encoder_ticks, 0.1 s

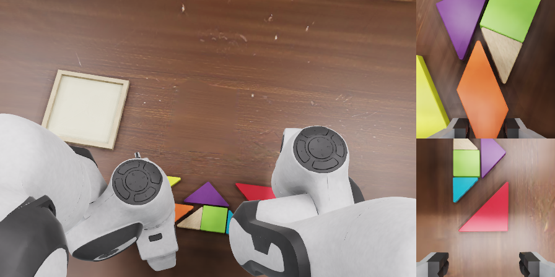R joints -15 5 24 -159 -8 163 -29, 378 -152 104, 0 0 -100, 100 -1 0, 65. L joints -8 20 -5 -159 39 177 62, 326 90 29, 0 0 -100, -93 -37 0, 30. Camera 149 -34 1020, 34 4 -94, 12 -99 0
1874,2105,2324,243,1961,3901,1722,65,1956,2270,1995,243,2489,4066,2750,30

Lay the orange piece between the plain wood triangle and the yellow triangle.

1874,2106,2324,244,1961,3901,1722,65,1940,2280,2013,247,2501,4075,2738,26
